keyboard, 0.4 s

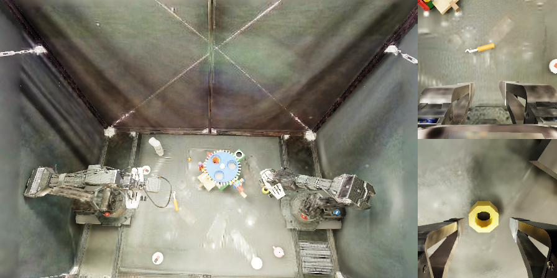R 310 1221 312, 1 100 -1, 48 -1 -88, 54. L -250 975 232, 29 96 0, -2 0 -100, 30. Camera 1250, 1 90 44, 100 -1 0

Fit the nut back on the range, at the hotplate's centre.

R> a4 f5 w2 q1 j1 L> x1
